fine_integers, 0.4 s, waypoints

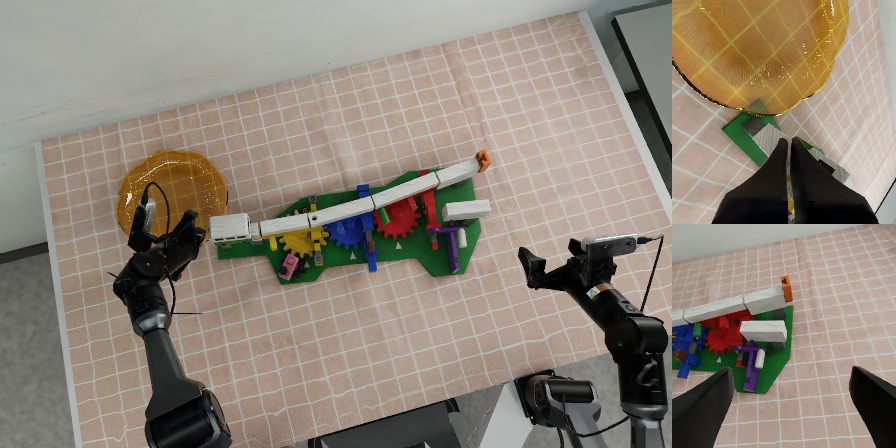R 254 -317 259, 73 3 -69, -9 -99 -13, 90. L 489 289 131, 44 -36 -82, 63 -53 57, 1. Camera 167 97 1180, 25 -7 -97, -27 -96 0
25360,-31709,25877,-28026,2067,-12008,8951,48942,28932,13128,23284,10879,3528,148

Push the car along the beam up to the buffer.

25383,-31697,25861,-28023,2073,-12007,9026,48814,27514,13139,23319,10920,3424,12
